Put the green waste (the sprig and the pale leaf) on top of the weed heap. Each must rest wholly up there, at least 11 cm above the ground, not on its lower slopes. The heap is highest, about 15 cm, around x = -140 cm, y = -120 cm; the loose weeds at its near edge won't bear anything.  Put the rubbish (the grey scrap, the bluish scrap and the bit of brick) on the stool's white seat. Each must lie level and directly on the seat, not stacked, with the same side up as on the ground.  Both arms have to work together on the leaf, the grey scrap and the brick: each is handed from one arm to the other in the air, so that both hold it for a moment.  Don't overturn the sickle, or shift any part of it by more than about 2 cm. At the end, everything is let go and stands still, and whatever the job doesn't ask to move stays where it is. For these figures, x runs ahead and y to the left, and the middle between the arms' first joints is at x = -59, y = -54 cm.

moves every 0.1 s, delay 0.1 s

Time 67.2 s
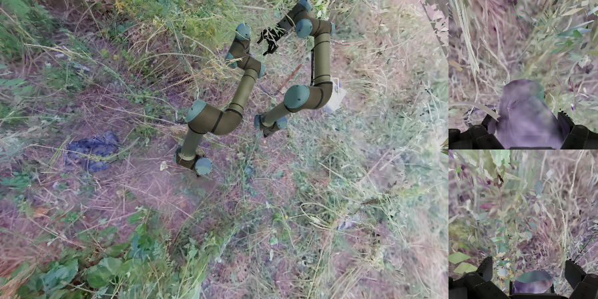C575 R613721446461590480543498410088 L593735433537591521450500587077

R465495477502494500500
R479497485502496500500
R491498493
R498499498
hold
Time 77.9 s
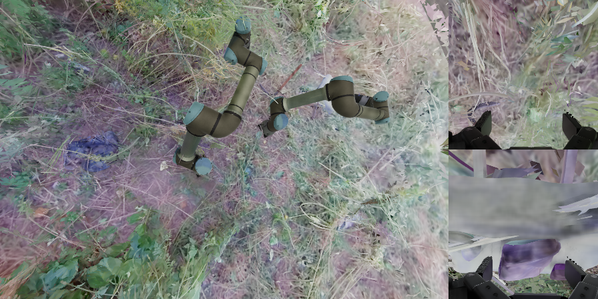C575 R807745404440565547438500421088 L588724431536591521450500586087

R502485498
R502485498
R502485498
R502485498
R502485498
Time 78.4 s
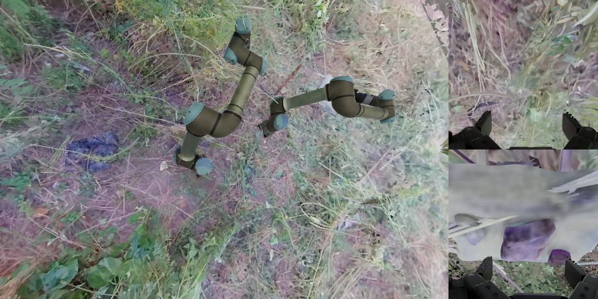C575 R808738403440565547438500421088 L588724431536591521450500586087

R502491499
R501497499
hold
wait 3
L486502499
L451506493501499502500
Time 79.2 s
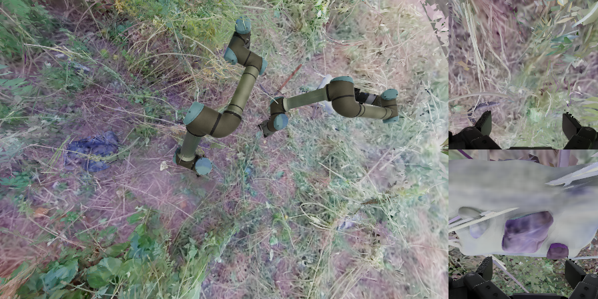C575 R808736402440565547438500421088 L588725431536591521450500586087

L404512482502498505500
L367518466503496508500
L349524448502496509500
L403516461501497506500
L409519452500498506500
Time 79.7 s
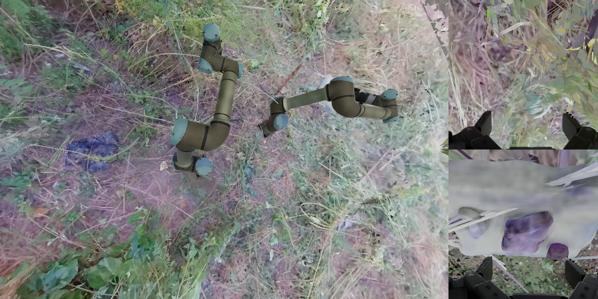C575 R808736402440565547438500421088 L539732417527593525446493584087

L412523443500498506500
L397528428500497507500
L439518451500498504500
L473508478
L494502495
